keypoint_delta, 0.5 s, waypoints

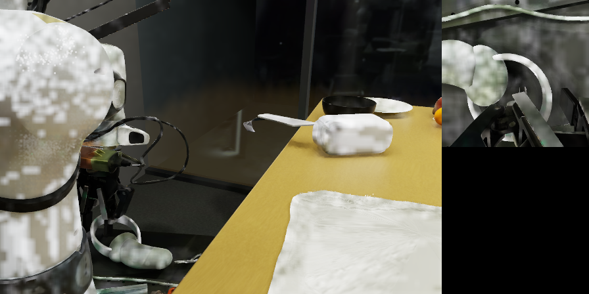R -241 399 607, -9 98 -18, -97 -4 26, 42. Camera 344, 0 35 94, 100 0 0

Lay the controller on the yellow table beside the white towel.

R498501497506499500497500502
